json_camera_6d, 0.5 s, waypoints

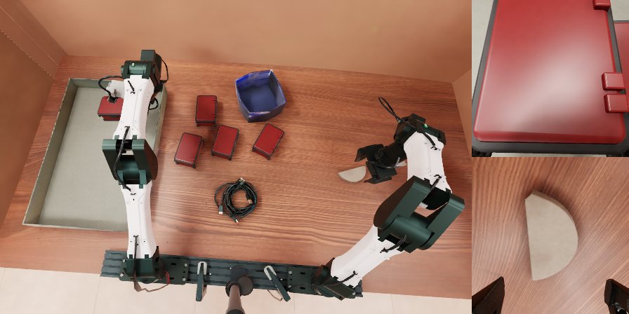R 414 44 866, -20 38 90, 27 91 -32, 70. L -348 -160 894, -59 25 77, 8 -93 36, 72. Camera 893, 1 -33 -94
{"right": {"position": [0.414, 0.044, 0.866], "rotation": [0.943, -0.180, 0.279, 0.268, 0.908, -0.322], "gripper": 0.070}, "left": {"position": [-0.348, -0.160, 0.894], "rotation": [-0.802, -0.279, -0.528, 0.085, -0.928, 0.362], "gripper": 0.072}}

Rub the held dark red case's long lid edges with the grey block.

{"right": {"position": [0.413, 0.044, 0.865], "rotation": [0.943, -0.183, 0.277, 0.271, 0.908, -0.321], "gripper": 0.070}, "left": {"position": [-0.348, -0.164, 0.887], "rotation": [-0.801, -0.267, -0.536, 0.083, -0.936, 0.341], "gripper": 0.031}}
